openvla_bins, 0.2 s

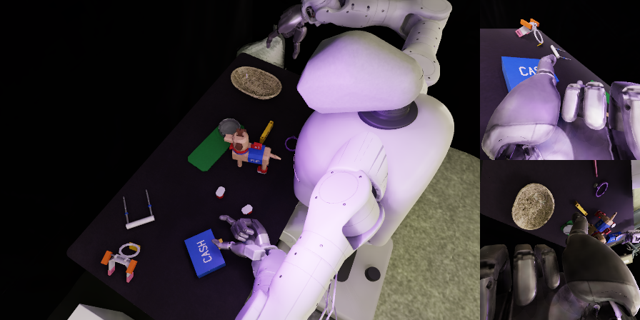R 171 -427 1145, -1 51 86, 84 46 -27, 94, tips -64 -41 199, -64 -156 198, -26 -77 96, -5 -81 91, 14 -87 80. L -65 218 945, -96 -29 2, 23 -71 67, 73, tips -51 55 200, -53 141 199, -22 72 103, -2 75 100, 16 82 87. Camera 1045, 0 -51 -86

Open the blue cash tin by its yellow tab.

128 128 128 128 128 128 255 128 128 128 128 128 128 128 128 128 128 128 128 128 128 128 136 162 138 120 136 94 195 128 128 128 128 128 128 128 128 128 128 128 128 128 128 128
